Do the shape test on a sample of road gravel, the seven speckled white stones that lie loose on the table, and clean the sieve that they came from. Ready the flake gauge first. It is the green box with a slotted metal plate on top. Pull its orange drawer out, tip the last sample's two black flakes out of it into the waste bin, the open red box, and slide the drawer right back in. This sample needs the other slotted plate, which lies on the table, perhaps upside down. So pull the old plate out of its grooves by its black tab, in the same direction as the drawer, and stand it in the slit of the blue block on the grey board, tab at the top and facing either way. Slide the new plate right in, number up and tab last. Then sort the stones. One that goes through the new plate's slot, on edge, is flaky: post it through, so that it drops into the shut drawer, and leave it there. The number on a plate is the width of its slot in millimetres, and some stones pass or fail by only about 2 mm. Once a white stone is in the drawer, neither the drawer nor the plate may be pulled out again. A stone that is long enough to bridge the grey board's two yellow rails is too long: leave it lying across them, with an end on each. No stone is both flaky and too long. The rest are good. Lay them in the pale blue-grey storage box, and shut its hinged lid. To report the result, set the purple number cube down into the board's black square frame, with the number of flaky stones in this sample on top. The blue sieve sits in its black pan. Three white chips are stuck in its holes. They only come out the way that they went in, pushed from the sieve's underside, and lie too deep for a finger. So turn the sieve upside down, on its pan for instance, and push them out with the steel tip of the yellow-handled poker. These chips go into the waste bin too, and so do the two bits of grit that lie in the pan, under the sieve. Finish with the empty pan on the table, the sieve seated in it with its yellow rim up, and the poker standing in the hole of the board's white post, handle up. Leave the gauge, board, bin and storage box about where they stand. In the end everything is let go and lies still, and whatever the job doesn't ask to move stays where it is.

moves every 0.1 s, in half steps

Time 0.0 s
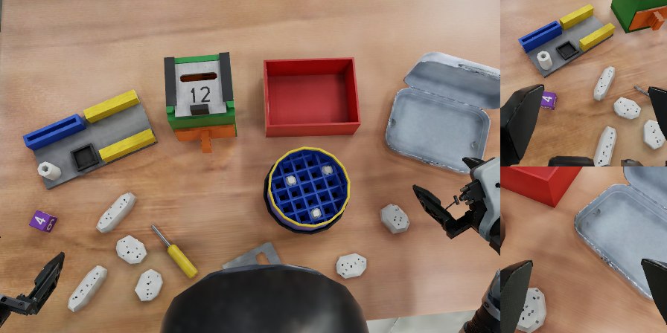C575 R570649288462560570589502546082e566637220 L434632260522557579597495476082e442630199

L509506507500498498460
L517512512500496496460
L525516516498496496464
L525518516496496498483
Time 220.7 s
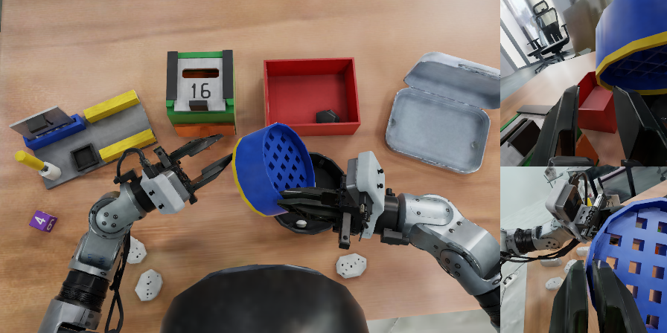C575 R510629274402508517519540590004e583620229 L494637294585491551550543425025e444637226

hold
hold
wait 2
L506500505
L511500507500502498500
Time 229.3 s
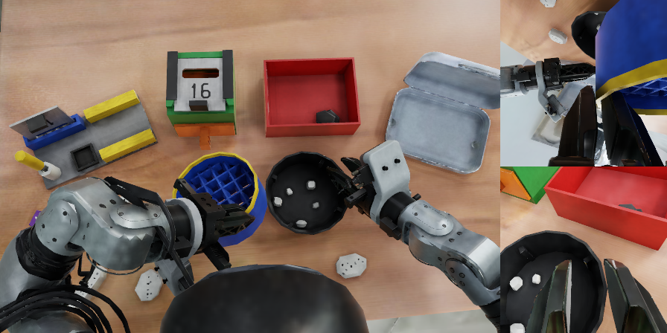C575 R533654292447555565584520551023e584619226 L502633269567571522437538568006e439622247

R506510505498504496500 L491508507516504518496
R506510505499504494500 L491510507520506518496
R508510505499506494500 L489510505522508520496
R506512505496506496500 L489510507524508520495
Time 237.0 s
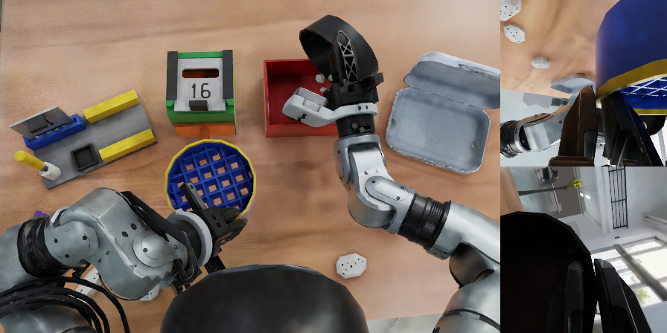C575 R530625330484483597518403485008e568620256 L499636270552578535444500583006e439616251

R469494467540498462492
R471498469536498463492
R474498473533498469492
R480498476529498475492
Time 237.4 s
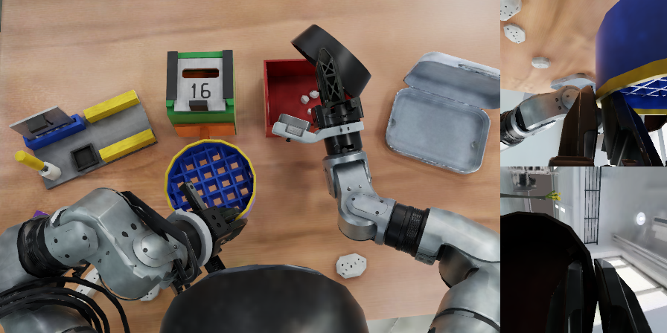C575 R525627325477470593502405470008e566623256 L499636270552578535444500583006e439616251

R487494485522498482492
R489494487520500484492
R489494489517500486492
R487494487519500486492
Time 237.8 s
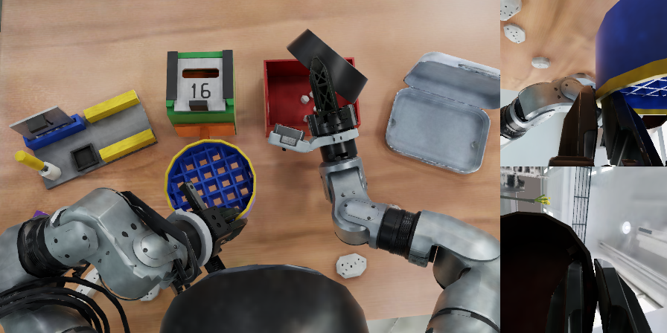C575 R523628323474466590495407463008e564624256 L499636270552578535444500583006e439616251

R489494487519498486492
R487494487517498486492
R489494487517498486492
R491494489515500489492
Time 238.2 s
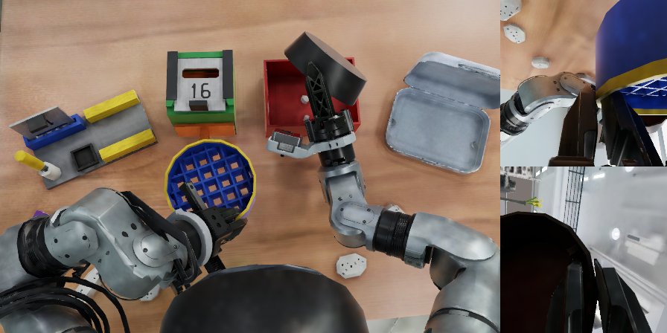C575 R522628321471462588490410458008e563625256 L499636270552578535444500583006e439616251

R495492493513500493492
R496490498509500495492
R496490498508500497492
R496490498506500497492
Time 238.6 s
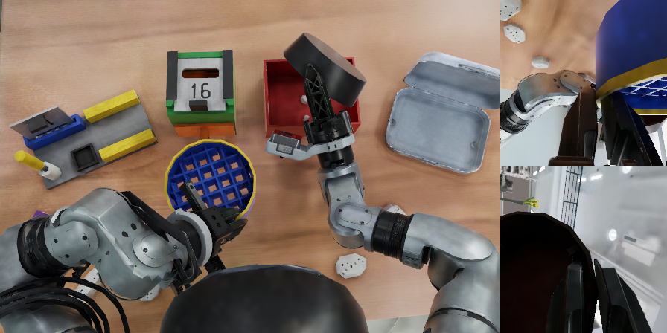C575 R521629320470461587489411456008e563625256 L499636270552578535444500583006e439616251

R496488498508500497492
R498490498506500497492
R498494498
hold
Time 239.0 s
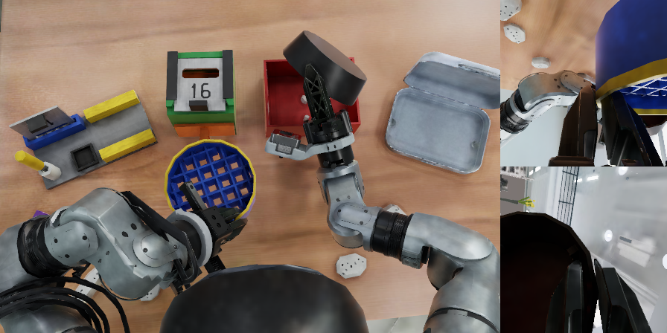C575 R521627320470459586488412454008e563625256 L499636270552578535444500583006e439616251

hold
hold
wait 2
R500474500492494501492
R498448500484490500492
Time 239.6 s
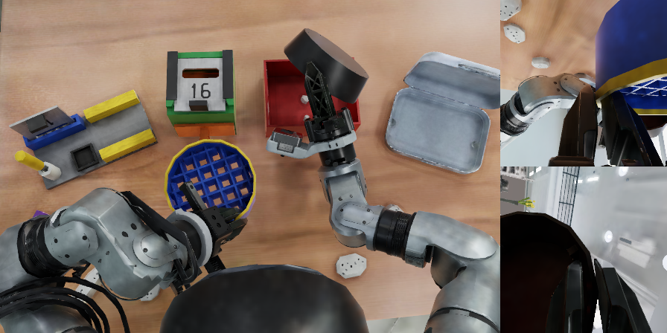C575 R522625321469461586487411455008e565623257 L499636270552578535444500583006e439616251

R500446496469490505492
R497464490459490510492
R503488488451494513492
R507498491451498513492
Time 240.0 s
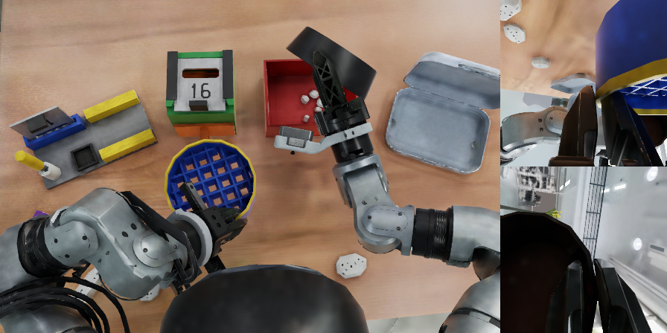C575 R522619319466480592492403476008e572613257 L499636270552578535444500583006e439616251

R507502491452498514492
R511502491452500514492
R513504489452500514492
R509504487452498516492
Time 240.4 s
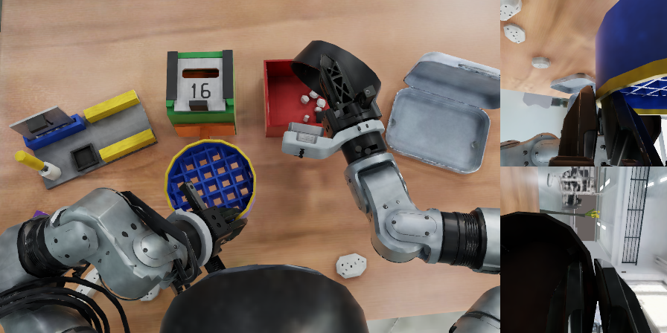C575 R525619318467503594499400503008e576608256 L499636270552578535444500583006e439616251

R511508487452498514492
R509510487452498514492
R511514485452500514492
R511514485452500514492
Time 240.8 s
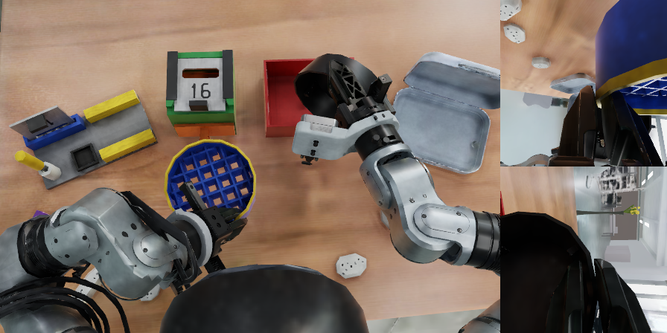C575 R528621316467526591506405530008e579603253 L499636270552578535444500583006e439616251

R511514485452502514492
R511512485452502516492
R511514485452502516492
R515512487454502516492
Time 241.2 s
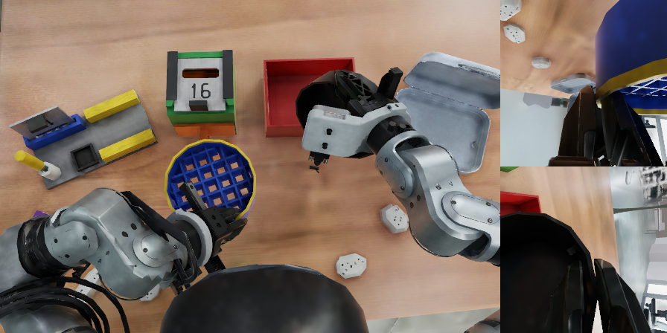C575 R529624313465548581513417555008e581600252 L499636270552578535444500583006e439616251

R515516487454504516492
R515514487454504516492
R513516487452506516492
R515516487454508516492
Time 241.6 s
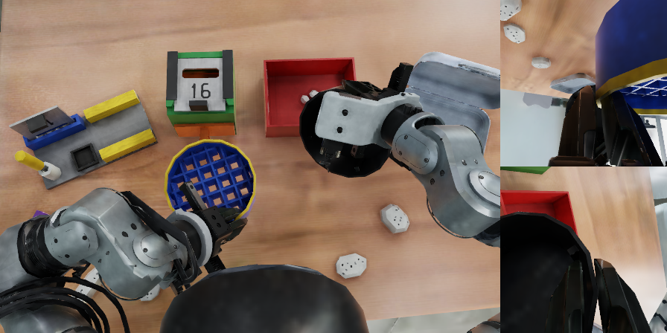C575 R532626311462564567520436574008e581597252 L499636270552578535444500583006e439616251

R515520485454508516492
R516522483452508518492
R513520485454510520492
R509520485454510520492
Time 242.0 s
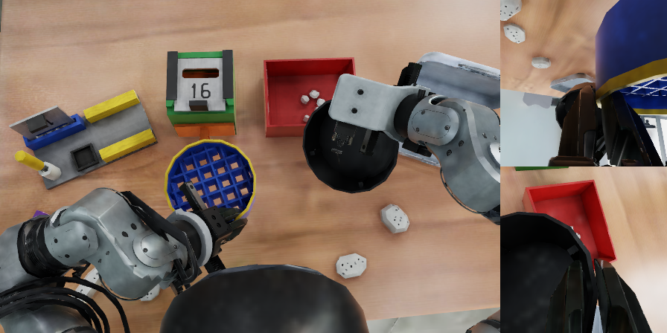C575 R534630308460577550529459586008e581597253 L499636270552578535444500583006e439616251

R506526482456512522492
R506530482458516524492
R504536480459520526492
R502536482463522529492
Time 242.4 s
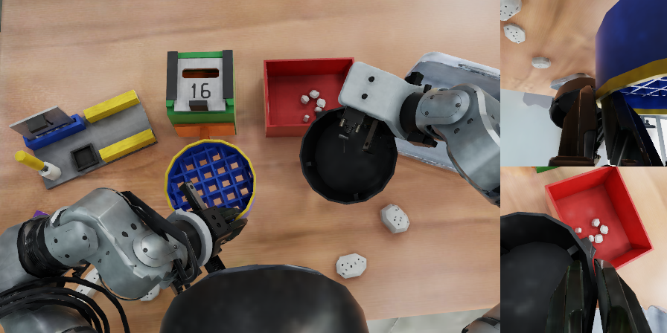C575 R535636306455582536541484590008e580599254 L499636270552578535444500583006e439616251

R498538484467524531492
R493540485473528532492
R487542487481530534492
R483542488489532535492
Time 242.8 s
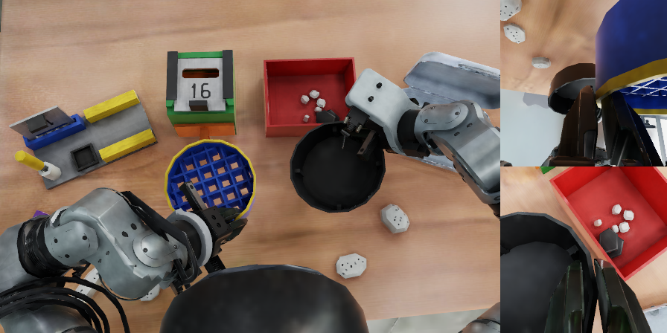C575 R535646303448579531557505582008e580606251 L499636270552578535444500583006e439616251

R476542494499534536492
R472538499509534535492
R468534499515532536492
R470528501517530532492
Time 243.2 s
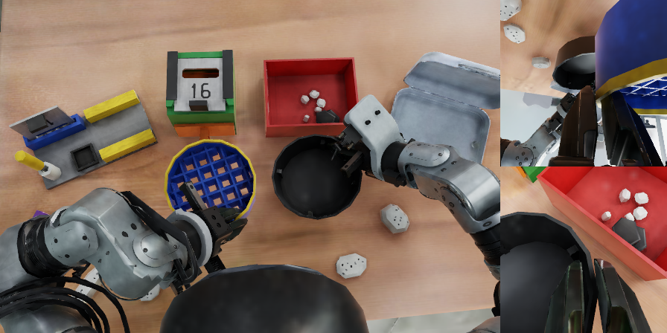C575 R532657301443569544572515568008e580617244 L499636270552578535444500583006e439616251

R475512506514522523492
R481508506512516519492
R487512505509512515492
R488518499507510515492
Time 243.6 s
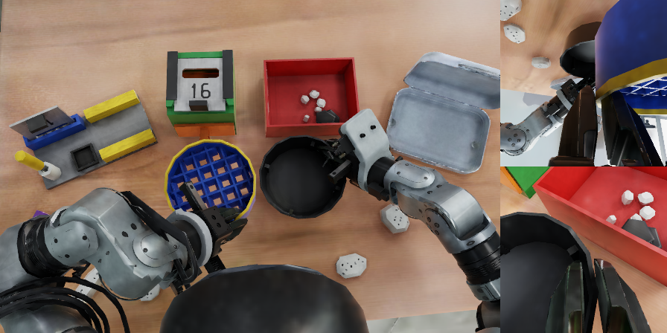C575 R529660301442561554577518561008e578624239 L499636270552578535444500583006e439616251

R492518499505510511492
R492512495503506508492
R492508497501502508492
R494508497
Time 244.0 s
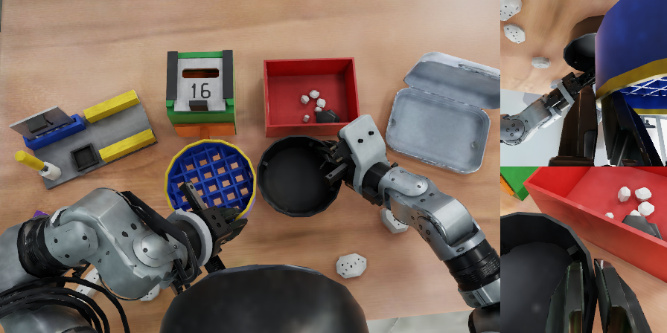C575 R529663302443558558579519558008e577626237 L499636270552578535444500583006e439616251

R494514495
R495514493
R495514493
R495510493
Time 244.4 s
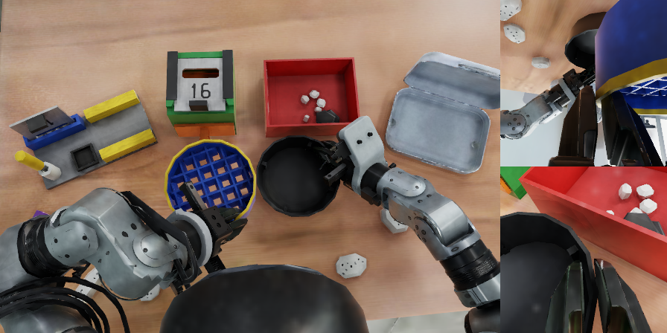C575 R528665302442557558578519559008e576627237 L499636270552578535444500583006e439616251

R497508492
R497508490
R497508490
R497508490
R497508490
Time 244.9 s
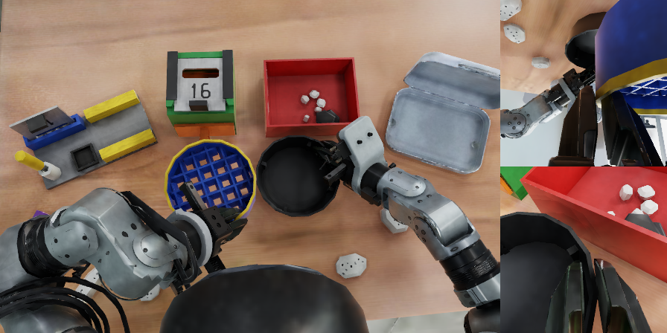C575 R528665302442556558578519559008e576627237 L499636270552578535444500583006e439616251

R497508490
R497508490
R497508490496500502516
R497508490496500502516
R499494488496500502513
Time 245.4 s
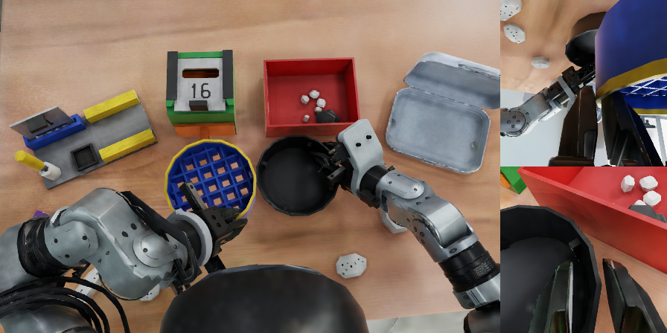C575 R528666301442558558579520559022e576627236 L499636270552578535444500583006e439616251

R503474492
R503470492
R507468493 L510504503
R509468491 L520508506
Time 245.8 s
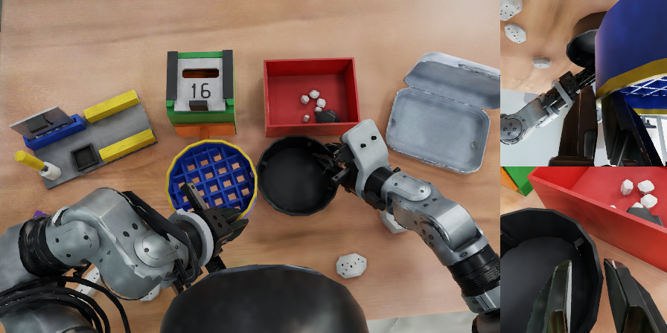C575 R530663300442558557579520558023e578625235 L500636270553577535444501583006e439616251

R513464489 L527510509
R511462489502498504500 L525512510
R509466491 L521510508
R511470489 L521510508500496500496
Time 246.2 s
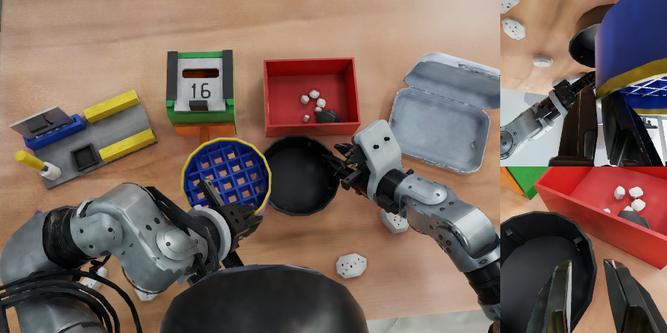C575 R532658298442558558579520558023e581622233 L505637271553578535444501583006e443618255

R514474483499498506500 L521510508
R518474482499498506500 L525510508e515498513
R518472482501498506500 L523510510e515494515
R518470484503496506500 L525510510
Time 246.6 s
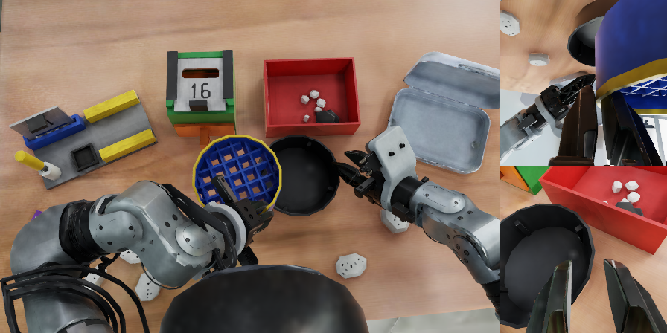C575 R536656294441558556578522558023e583619229 L508639273552577536443500582006e446618257

R518470484503496506500 L525512508
R517470486503496506500 L527510509
R511476491504498504500 L518506506
R511476491504498504500 L516504506
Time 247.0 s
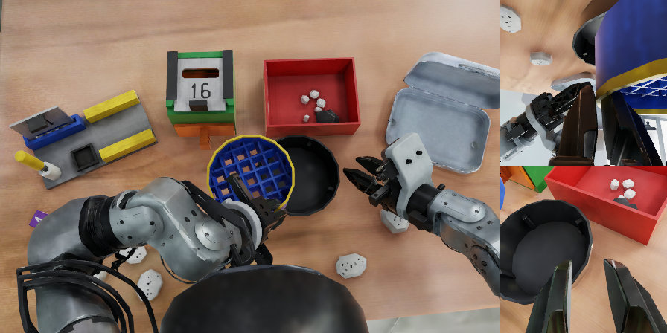C575 R539653291439557556577524559023e585616225 L512641273552578535443502582006e450619259

R513476487504496504500 L515506507
R520474484504496504500 L523506508502498500496
R520472484506496505500 L523506510e515494511
R517470486508496505500 L523506510e515492511
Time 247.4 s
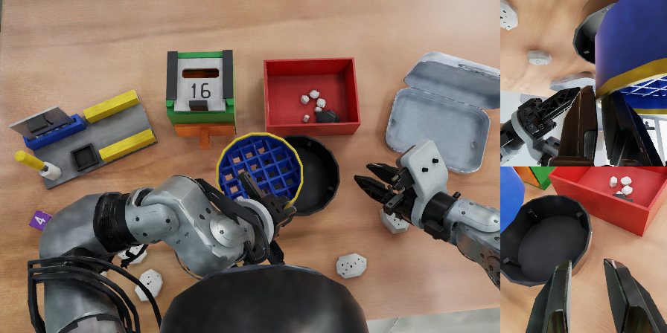C575 R543651288438556555576525560023e586613221 L516642275552578536442501582006e452619260

R517470486508494505500 L523508508
R519470486508494505500 L526508506
R521472486508494503500 L524506506
R524474484508494501500 L521506508
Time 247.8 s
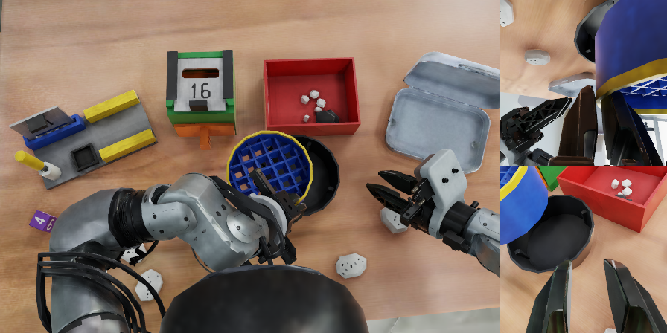C575 R546647284435553555573526563023e587610216 L519644276551578536442501581006e455620262

R524474484508494501500 L521504508500498498496
R522474484508494501500 L521504508
R521474486508494501500 L521502508
R523474486508494503500 L522504506
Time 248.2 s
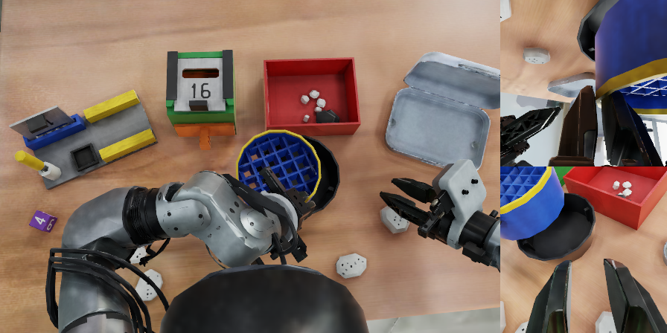C575 R549644281433551554571524566023e587607212 L523645277551578536441501581006e458620262

R526476484508496503500 L522502506
R526478482508496501500 L520502506
R524478482508496501500 L517502508
R524478482510496501500 L518502506
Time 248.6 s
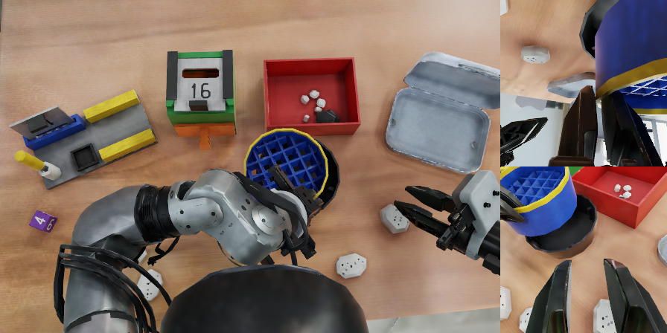C575 R553641277431548554569523569023e586606208 L525646278551578536440501580006e461621263

R524478480510496501500 L518500506
R524478478508496499500 L520500504
R524478480508496499500 L518500506
R522480482508496501500 L518500504
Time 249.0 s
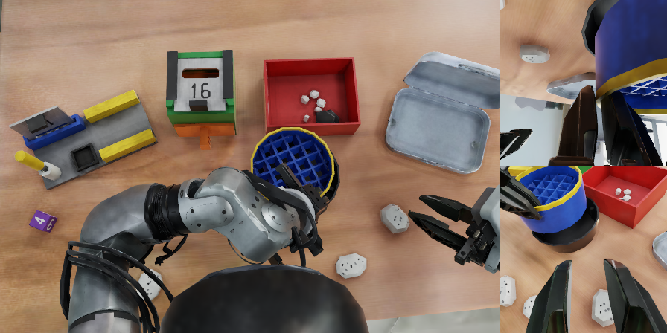C575 R556638273429545554567520572023e585605204 L528647279550578536440501580006e463621263

R517486488506498501500 L514498503
R513488485506498499527 L512496501
R512488483506498499527 L510496503
R512488483506498499516 L510496501
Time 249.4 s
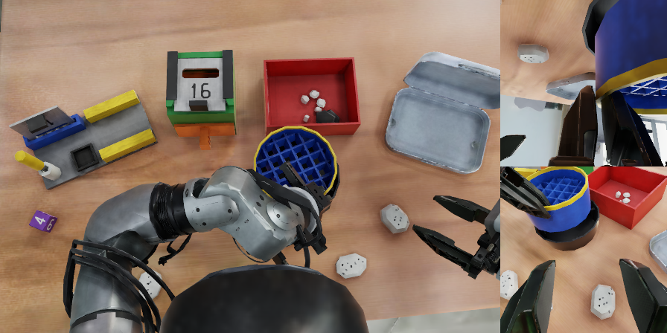C575 R558637271428544554566517573048e583604201 L529648280550578536440501580006e464621263

R511486485506498499500 L510496501
R511488485 L510494501
R509490485504500498500 L510494501
R509492487504498498500 L510494499
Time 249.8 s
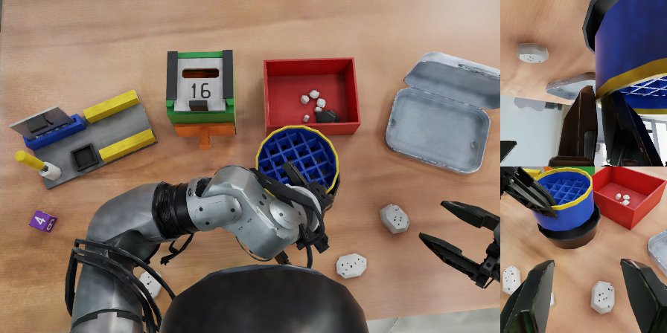C575 R560635269428543555566515574049e582604199 L529648280550578536440501580006e465621263

R507492487 L508496499502500498496
R507492489504498498500 L508494501
R509494489 L508494501
R509494491 L508496501
